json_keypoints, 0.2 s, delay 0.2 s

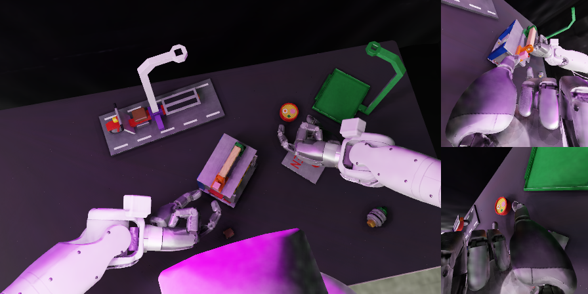R 505 -233 40, 95 10 -30, 10 -99 -2, 60, tips -57 -58 203, -54 -130 202, -28 -77 98, -6 -78 91, 12 -85 82. L 344 28 140, 67 -71 -21, -71 -70 11, 29, tips -47 78 196, -46 115 196, -26 79 99, -6 81 93, 13 87 83. Camera 172 34 1059, 29 -6 -96, -21 -98 0
{"right": {"points": [391.7, -245.0, 76.1, 501.3, -192.7, 40.5, 509.6, -272.5, 39.1], "thumb": [-57.1, -58.2, 202.6], "index": [-53.9, -130.2, 201.8], "middle": [-28.0, -77.2, 98.1], "ring": [-6.4, -77.7, 91.5], "little": [12.3, -84.8, 81.8]}, "left": {"points": [264.1, 113.8, 164.9, 327.2, 11.2, 142.7, 361.8, 45.4, 137.1], "thumb": [-47.2, 77.8, 196.0], "index": [-46.2, 114.7, 195.7], "middle": [-26.2, 79.1, 99.1], "ring": [-6.0, 81.3, 93.4], "little": [12.8, 86.6, 83.1]}}

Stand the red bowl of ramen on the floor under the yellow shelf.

{"right": {"points": [421.8, -240.7, 65.7, 531.6, -187.6, 30.4, 539.5, -270.4, 28.5], "thumb": [-56.9, -58.6, 202.6], "index": [-53.7, -129.7, 201.8]}, "left": {"points": [264.2, 113.7, 165.0, 326.1, 9.9, 143.0, 363.0, 46.4, 137.1], "thumb": [-47.0, 78.2, 195.9], "index": [-46.1, 114.3, 195.5]}}
